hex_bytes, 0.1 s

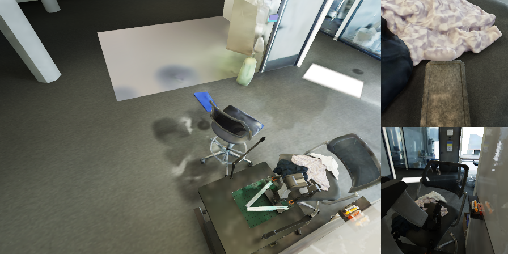R 1015 1625 634, 63 63 46, 59 -1 -81, 49. Camera 1658, 0 76 65, 100 0 0

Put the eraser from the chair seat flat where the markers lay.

86B83B7B87EE8127F6860
